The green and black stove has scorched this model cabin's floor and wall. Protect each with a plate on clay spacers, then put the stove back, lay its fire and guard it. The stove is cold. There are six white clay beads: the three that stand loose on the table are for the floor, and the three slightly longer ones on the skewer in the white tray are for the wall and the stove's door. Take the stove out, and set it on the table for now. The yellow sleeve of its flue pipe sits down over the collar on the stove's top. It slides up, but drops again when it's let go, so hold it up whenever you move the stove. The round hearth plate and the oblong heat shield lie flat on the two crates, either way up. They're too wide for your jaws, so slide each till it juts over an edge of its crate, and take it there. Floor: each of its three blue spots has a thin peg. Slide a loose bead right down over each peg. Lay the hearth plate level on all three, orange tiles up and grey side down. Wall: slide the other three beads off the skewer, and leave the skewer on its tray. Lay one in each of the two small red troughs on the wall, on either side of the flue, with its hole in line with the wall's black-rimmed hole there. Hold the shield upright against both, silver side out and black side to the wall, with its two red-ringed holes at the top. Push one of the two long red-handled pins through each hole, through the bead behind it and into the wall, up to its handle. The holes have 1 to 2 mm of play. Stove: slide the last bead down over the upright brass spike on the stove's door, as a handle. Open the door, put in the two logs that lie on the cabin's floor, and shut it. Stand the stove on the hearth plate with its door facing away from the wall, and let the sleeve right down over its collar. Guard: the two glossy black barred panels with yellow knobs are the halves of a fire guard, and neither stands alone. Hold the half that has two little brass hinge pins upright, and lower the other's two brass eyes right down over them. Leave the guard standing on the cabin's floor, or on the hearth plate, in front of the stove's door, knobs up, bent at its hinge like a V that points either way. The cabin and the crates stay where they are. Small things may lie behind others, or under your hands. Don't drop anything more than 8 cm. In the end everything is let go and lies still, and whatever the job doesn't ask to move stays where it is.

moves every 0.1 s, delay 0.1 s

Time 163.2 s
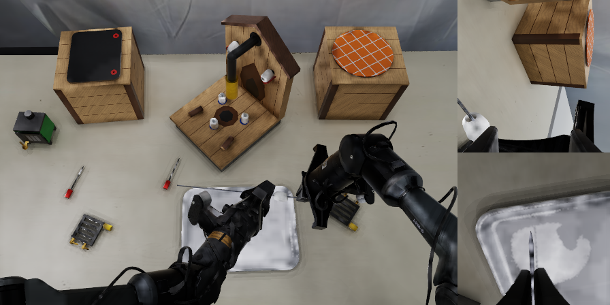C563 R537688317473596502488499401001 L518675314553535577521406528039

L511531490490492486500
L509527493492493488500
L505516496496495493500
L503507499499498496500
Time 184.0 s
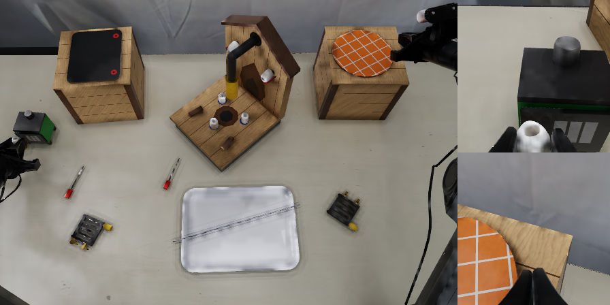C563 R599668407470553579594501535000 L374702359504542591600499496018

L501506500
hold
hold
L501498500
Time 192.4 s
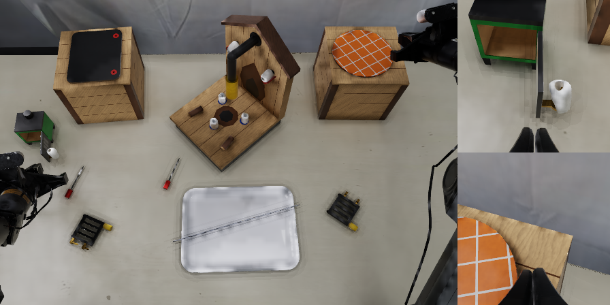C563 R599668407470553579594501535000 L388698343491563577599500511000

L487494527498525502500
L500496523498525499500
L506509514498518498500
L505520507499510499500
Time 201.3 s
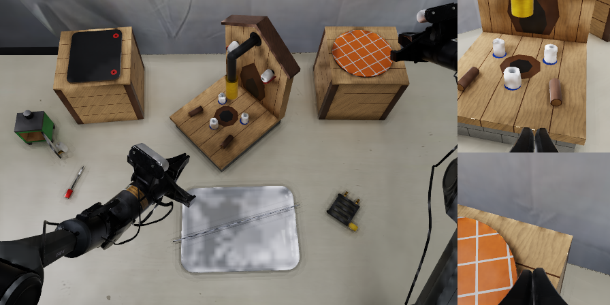C563 R599668407470553579594501535000 L472683337555537575580502440000

L438492483504494502500
L436493492504492503500
L437495501504492503500
L438496506503492503500
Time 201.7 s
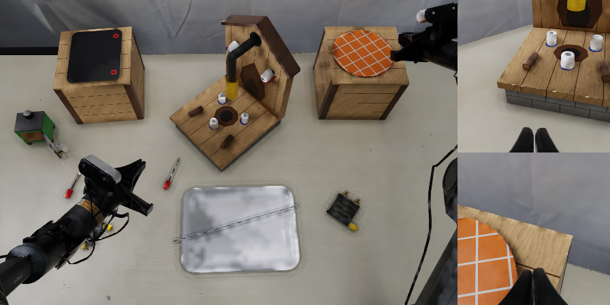C563 R599668407470553579594501535000 L449680335545534582586508450000

L438499510502493503500
L438501514501493502500
L437504515499493501500
L437507515499493500500
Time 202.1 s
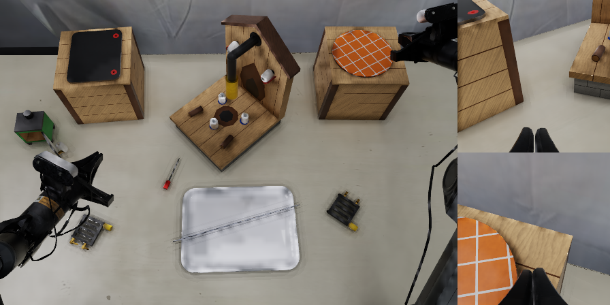C563 R599668407470553579594501535000 L427679340535533588591512459000

L437511513498494500500
L438514512498495499500
L439518512498495498500
L440522511498495497500
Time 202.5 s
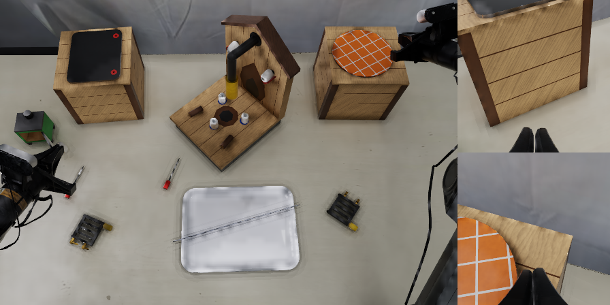C563 R599668407470553579594501535000 L405683345528534590593512467000

L443528513498496495500
L446533514498496494500
L455540518498497493500
L463544520498498492500
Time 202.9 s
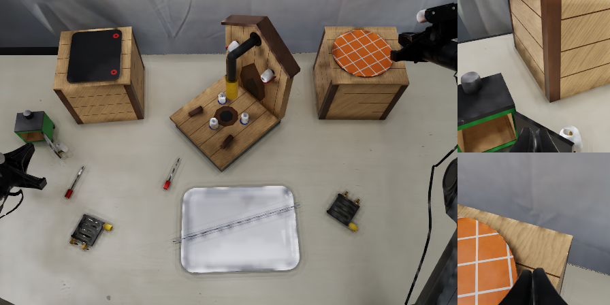C563 R599668407470553579594501535000 L385693350523535591596507473000

L478538518498500493500
L488530514498500494500
L496516507499500496500
L501507503
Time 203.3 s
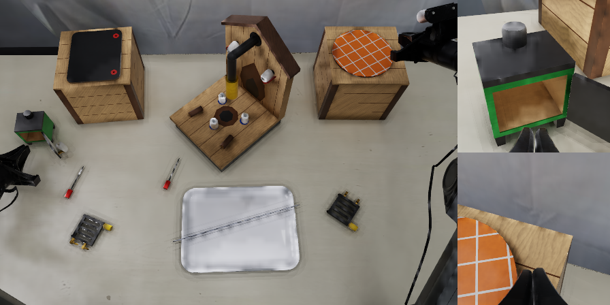C563 R599668407470553579594501535000 L378705356525535590596501473000

L503502501
L503500501
L502500501
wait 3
L509494495501498497506
L516487490502496495506
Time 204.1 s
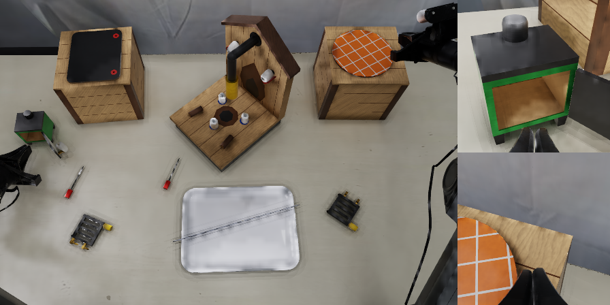C563 R599668407470553579594501535000 L379705356525535590596500474000

L532477483504494494508
L543468480505492494508
L553468480505493496509
L556471482504495498506
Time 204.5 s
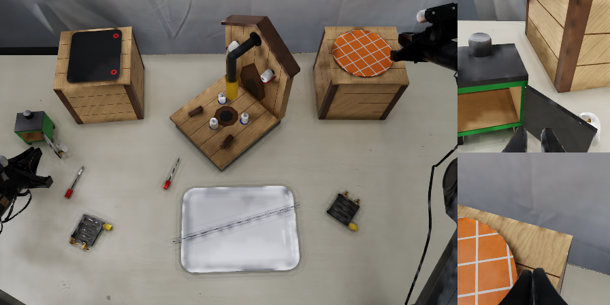C563 R599668407470553579594501535000 L392697350520530593598492481010

L558478484503498502509
L560482485502500503507
L561487486501503505509
L562490486500505506506
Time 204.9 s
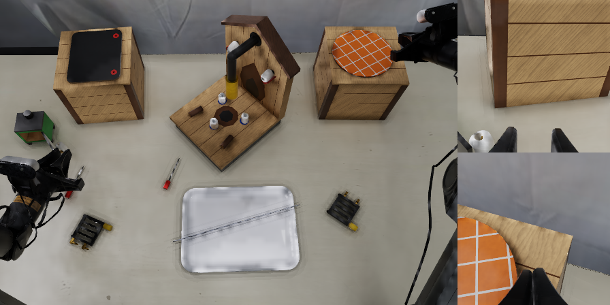C563 R599668407470553579594501535000 L413691346520528594598494481021

L563494488499507507509
L563498488498509508507
L562502490497511507507
L562504492497512507505
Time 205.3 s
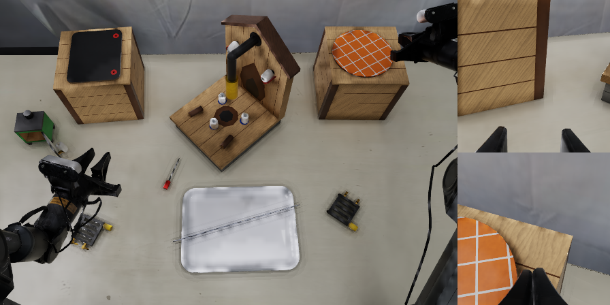C563 R599668407470553579594501535000 L435688344529529591595501470031

L562505494497513506500
L562505496497513506500
L561504499497512504500
L562503503498512503500
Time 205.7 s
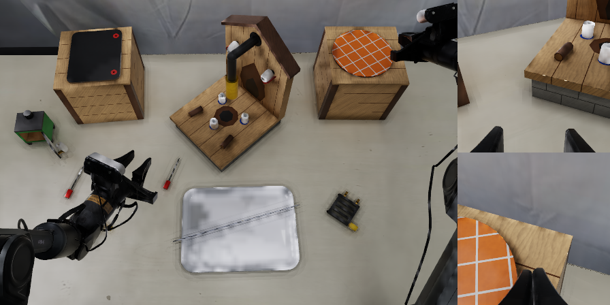C563 R599668407470553579594501535000 L457689343542534584589504454033

L562504505498511502500
L562508506496510501500
L558510507495509500500
L555511508495508499500
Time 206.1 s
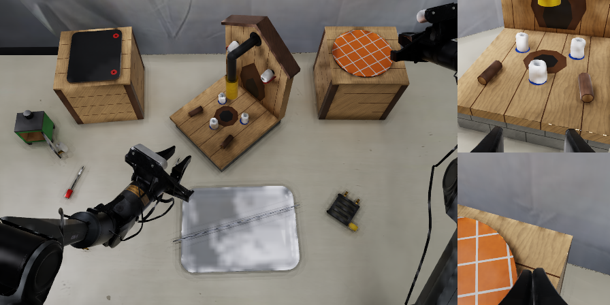C563 R599668407470553579594501535000 L479690345553535578582504443033

L542511507495505499500
L531510505496503499500
L516508502497501500500
L506505501
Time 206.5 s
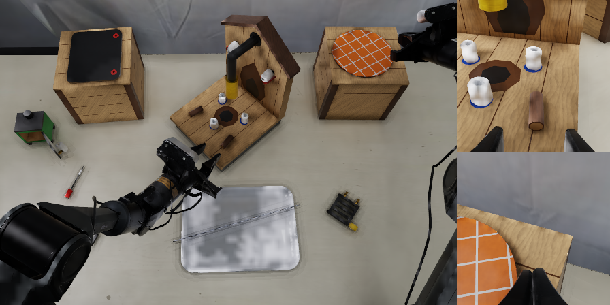C563 R599668407470553579594501535000 L492692347557536574579501438033

L500504500
L499504500
L499504500
L499503500
L499503500
L499503499
L499503499
L499503499
L499503499
L499503499
L499503499
L503507505
L508511512
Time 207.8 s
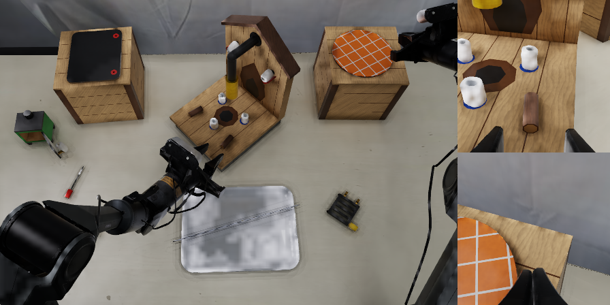C563 R599668407470553579594501535000 L492693348557536574579500439033

L512514517
L513515519
L511513517
L509511514
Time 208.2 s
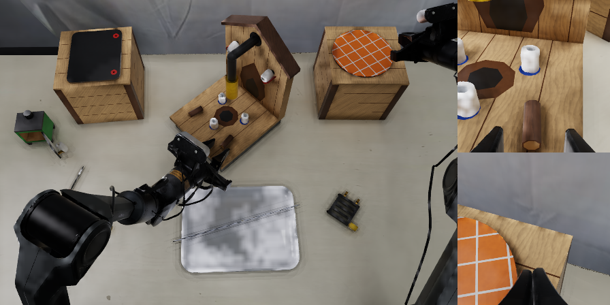C563 R599668407470553579594501535000 L496697354557537573579500439033

L507509510
L505507507499501500500
L503505504
L501503502
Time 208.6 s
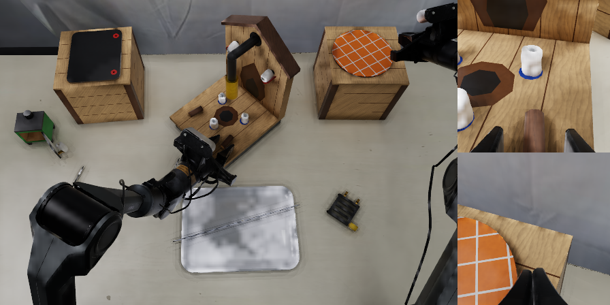C563 R599668407470553579594501535000 L498700357557537573579499439033

hold
hold
hold
hold
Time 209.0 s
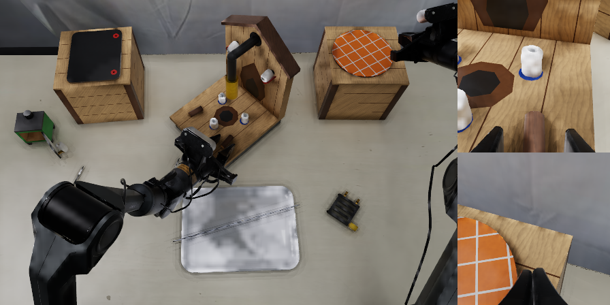C563 R599668407470553579594501535000 L498700357557537573579499439033

hold
hold
hold
hold
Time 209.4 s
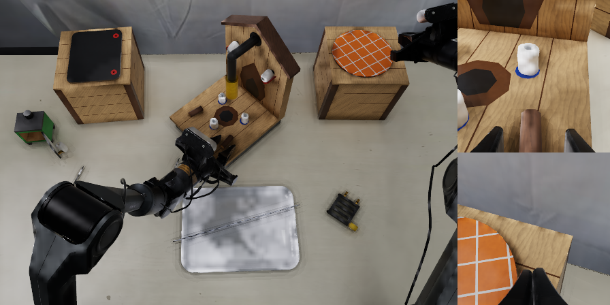C563 R599668407470553579594501535000 L499700357558537573578499438033

hold
L500500500500500500492
L500500500500500500492
L500500500500500500485
L500500500500500500485
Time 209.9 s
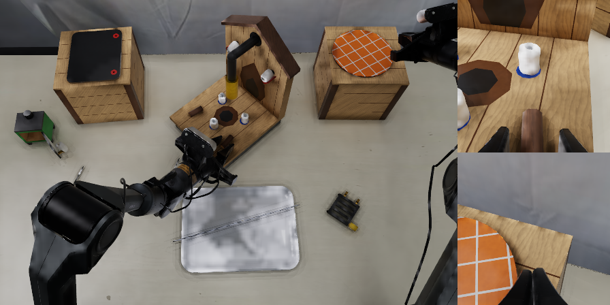C563 R599668407470553579594501535000 L499700357558537573579499438021

L500500500500500500487
L500500500500500500490
L500500499500500500491
L500500500500500500495
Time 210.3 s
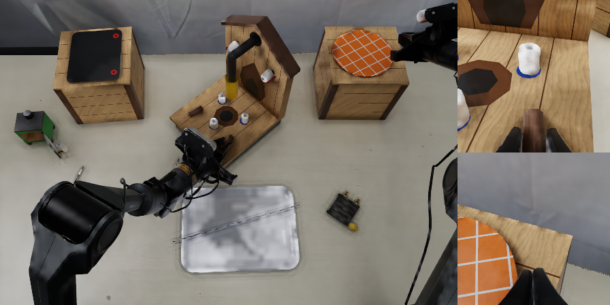C563 R599668407470553579594501535000 L499700357558537573579499438012

L500500500500500500495
L500500500500500500495
hold
L496490497
L492480495500499501490
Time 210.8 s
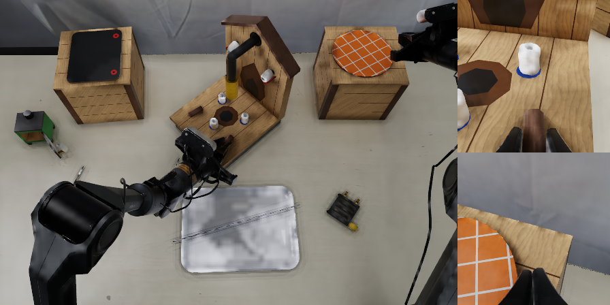C563 R599668407470553579594501535000 L498700357558538573578499438012

L473478494500496502490
L456481494501494503490
L440491492500492504490
L434497489499491505490
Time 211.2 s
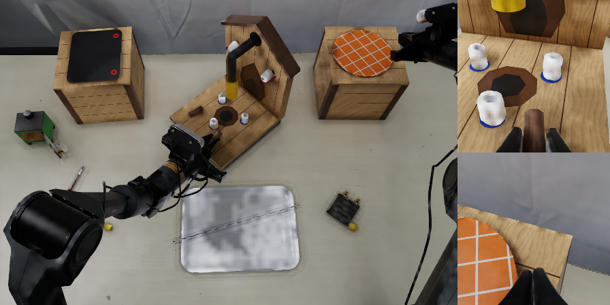C563 R599668407470553579594501535000 L486694356552539576582501443012

L433499485499490504490
L434499483500490504490
L435499480500490503490
L437499478500490503490
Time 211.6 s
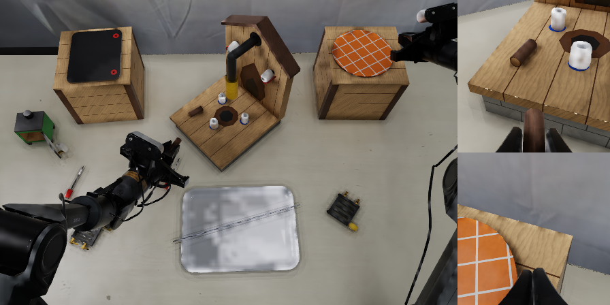C563 R599668407470553579594501535000 L463696351540544580589503455012

L438500475500489502490
L440501473500489502490
L441502471499488501490
L441503471499487500490
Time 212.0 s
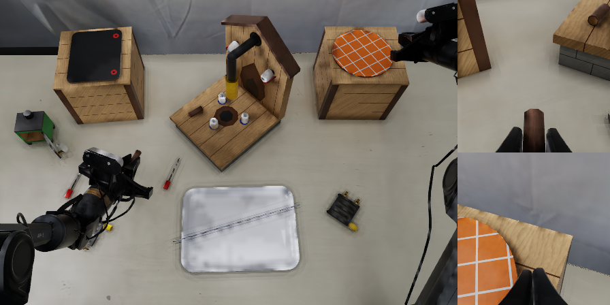C563 R599668407470553579594501535000 L441697343526548584595504468012

L441503473500486498490
L440503476500486496490
L439501486502487494490
L439501495504489492490
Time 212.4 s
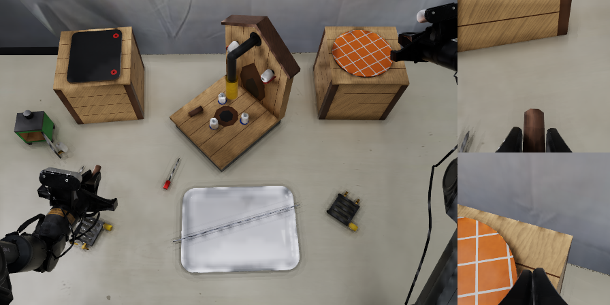C563 R599668407470553579594501535000 L419699335512548587599501486012

L441502509505494492490
L442500520507498494490
L444501529508503496490
L448503533508506498490
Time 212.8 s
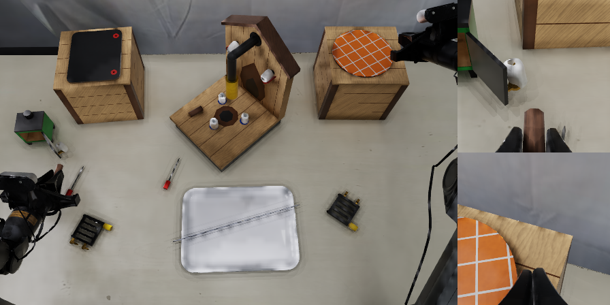C563 R599668407470553579594501535000 L397701340510543590600494492012

L453506536508510500490
L459508538508513502490
L472508532506513503490
L483506526504511503490
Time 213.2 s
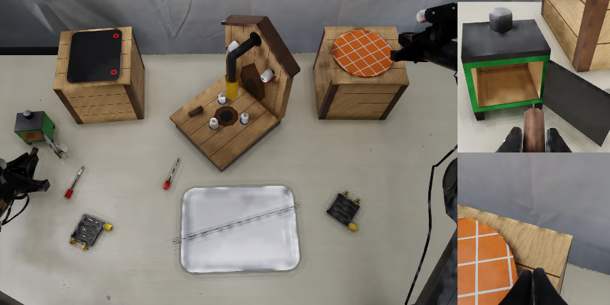C563 R599668407470553579594501535000 L381704353519537591598498480012

L494502514503507502490
L500499506502504500490
L503498502
L503497501
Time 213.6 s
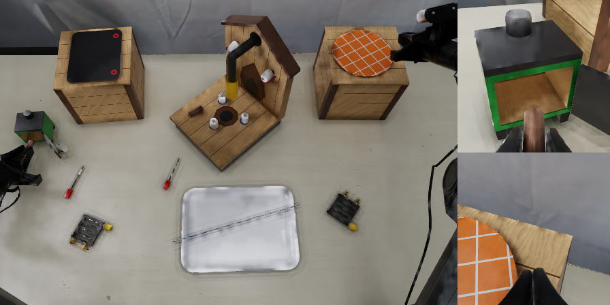C563 R599668407470553579594501535000 L378706356523536590597500475012

L502497501
L502497501
L502497501
L503497500
L503497500
L502497500
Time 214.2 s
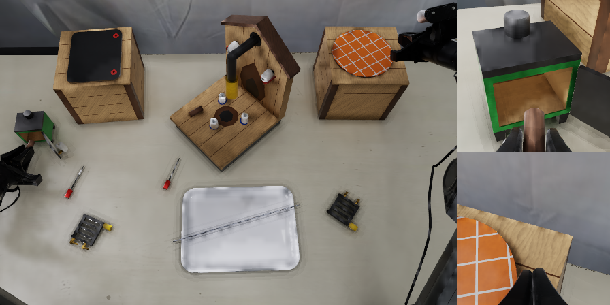C563 R599668407470553579594501535000 L379706356524536590597500474012

L502498500
L502498500
L502498500
L501498500
L502498500
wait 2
